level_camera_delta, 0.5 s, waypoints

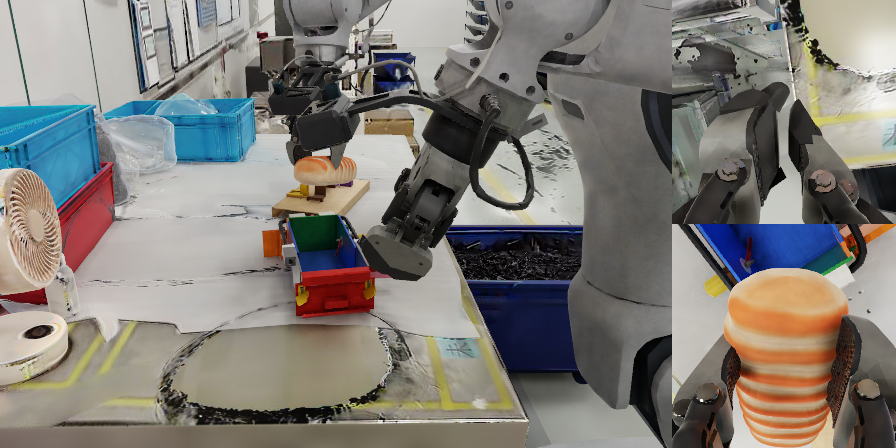R -28 254 859, -4 97 -24, -91 7 40, 50. L 46 224 463, -42 91 5, 12 0 99, 0. Camera 400, 0 38 93, 100 0 0

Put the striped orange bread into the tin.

R513513378498440507458 L500500500500500500500
